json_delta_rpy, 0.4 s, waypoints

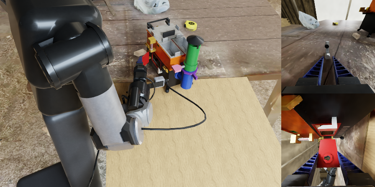R 334 124 90, 57 82 0, 0 0 -100, 62. L 242 475 14, 96 -1 -27, 0 -100 1, 33. Camera -108 -718 895, 32 61 -73, 89 -46 0

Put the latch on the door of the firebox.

{"right": {"position": {"x": -0.1, "y": 0.1, "z": 0.1}, "grip": 0.50}, "left": {"position": {"x": 2.8, "y": 0.9, "z": 0.0}, "rotation": {"roll": 0.0, "pitch": -0.1, "yaw": 0.2}, "grip": 0.31}}
